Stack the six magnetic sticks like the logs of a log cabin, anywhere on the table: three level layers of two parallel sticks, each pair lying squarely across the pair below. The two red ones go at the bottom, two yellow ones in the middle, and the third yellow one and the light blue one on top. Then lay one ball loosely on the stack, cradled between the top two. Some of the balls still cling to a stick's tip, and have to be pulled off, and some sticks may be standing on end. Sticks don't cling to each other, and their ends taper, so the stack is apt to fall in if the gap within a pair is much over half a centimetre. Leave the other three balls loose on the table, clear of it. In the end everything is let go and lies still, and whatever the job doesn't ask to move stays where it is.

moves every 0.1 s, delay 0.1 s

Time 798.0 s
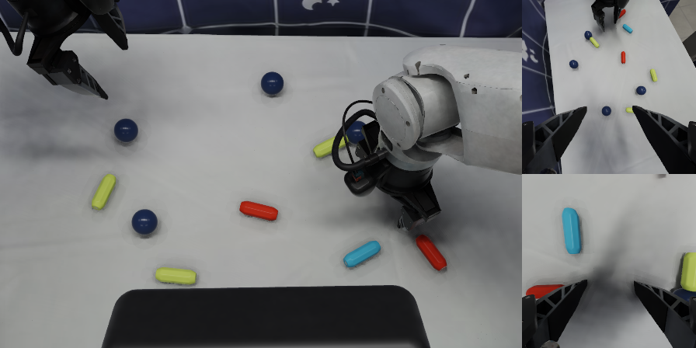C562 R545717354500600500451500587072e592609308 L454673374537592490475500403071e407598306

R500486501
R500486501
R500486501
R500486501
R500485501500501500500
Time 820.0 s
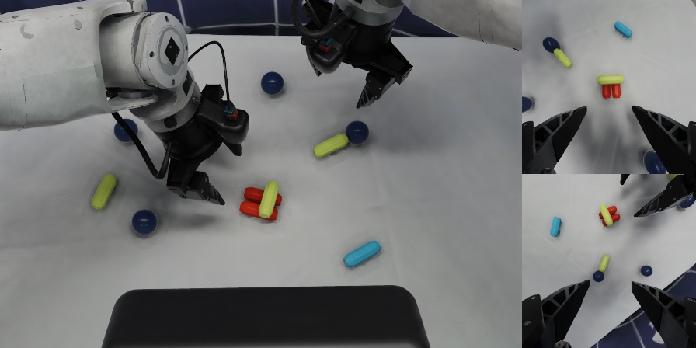C562 R526685380492600499424495565064e574599317 L483705355536593491471502404071e414606310

L388508500499501504500e454505463
L425505494499501503500e472503474
L470501497e489501489
L495500500
hold
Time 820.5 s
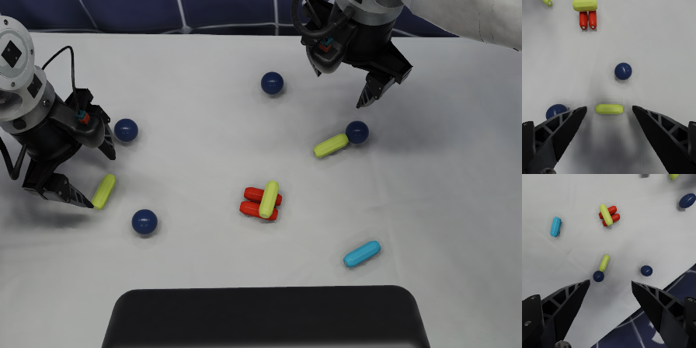C562 R526685380492600499424495565064e574599317 L445707354532594489469500405071e398608297

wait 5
L500507500
L500514500
L500516499
L499513499
L499510499
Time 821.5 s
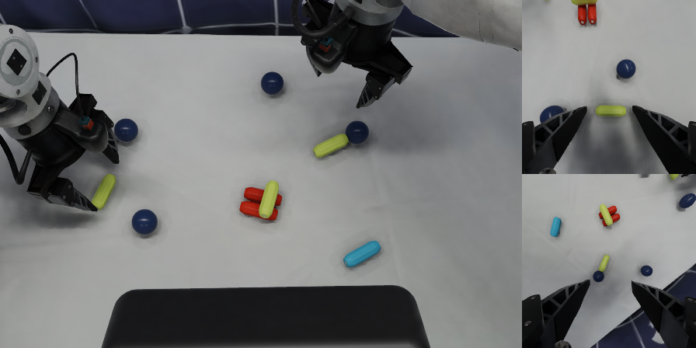C562 R526685380492600499424495565064e574599317 L446712355533594489469500405071e399610298

L499509499
L499508499
L498507499
L499506500
L499506499
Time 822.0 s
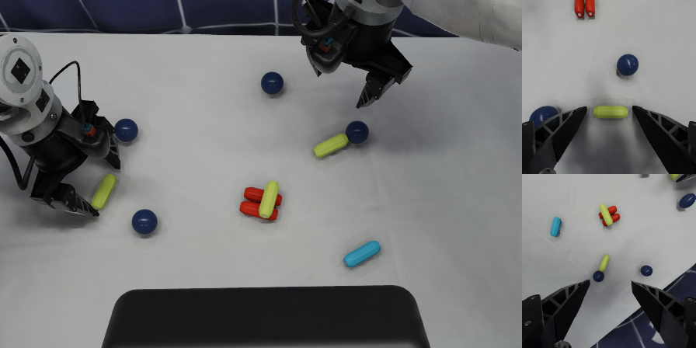C562 R526685380492600499424495565064e574599317 L445715355533594489469500405071e400612299

L499506499
L499504499
L499502499
hold
hold
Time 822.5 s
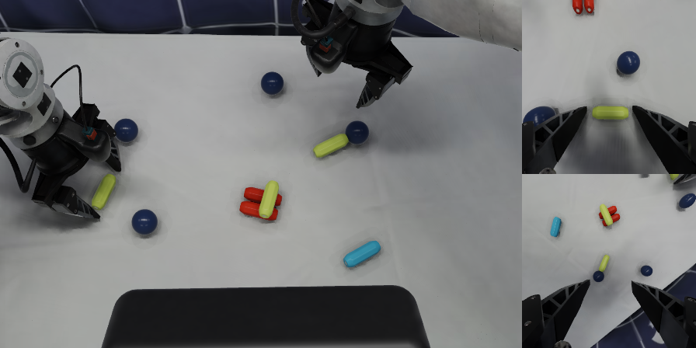C562 R526685380492600499424495565064e574599317 L445717355533594489469500405071e400613299

L499501500500500501460
L499501500500500501460
L500500500500500500460
L500500500500500500460
L500500500500500500460
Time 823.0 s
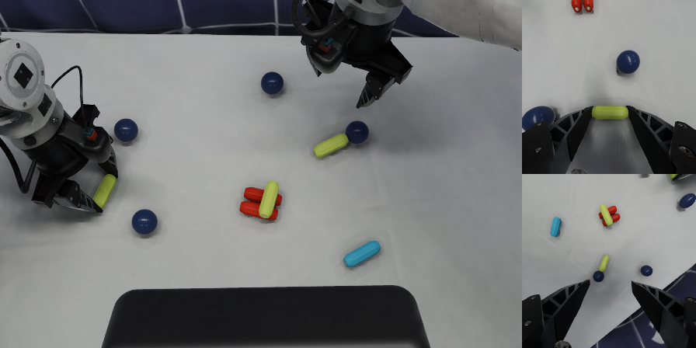C562 R526685380492600499424495565064e574599317 L445717354532594489469500405051e400612299

L500500500500500500460
L500491500
L500482500
L501477501
L502477502
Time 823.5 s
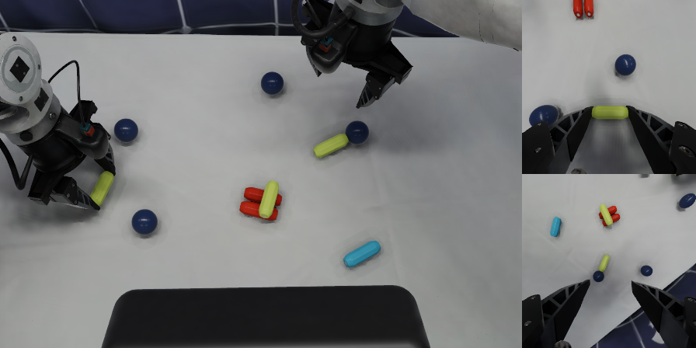C562 R526685380492600499424495565064e574599317 L445713354532594489469499405051e399611299

L502485502
L501493501
hold
hold
hold
